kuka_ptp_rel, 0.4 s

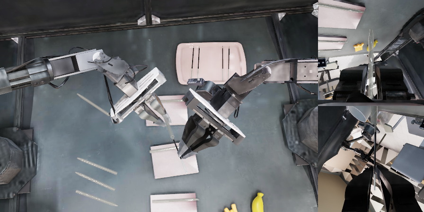R joints -9 -15 26 65 46 60, -72 -38 302, -54 72 -43, -46 -68 -56, 2. L joints 22 5 15 -57 54 -62, 25 -11 208, -51 -61 -61, 49 -78 38, 7. Camera -184 14 937, 32 -2 -95, -10 -100 -1

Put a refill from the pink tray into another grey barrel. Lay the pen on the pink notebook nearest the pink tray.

R: PTP_REL {A1 -0.84, A2 0.37, A3 0.31, A4 0.77, A5 0.45, A6 -1.38}
R: GRIP(0.0)
L: GRIP(0.0)
